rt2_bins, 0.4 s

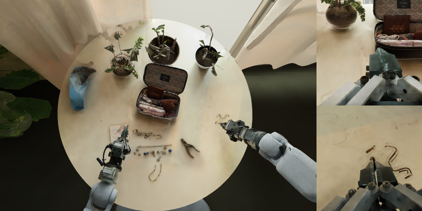R 493 -182 38, 32 49 -81, 94 -27 20, 5. L 416 225 98, 95 -12 -27, -13 -99 -1, 0. Camera 269 71 1353, 20 3 -98, 15 -99 0

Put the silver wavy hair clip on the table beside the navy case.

0 128 128 128 128 128 128 126 128 128 128 128 128 128 255
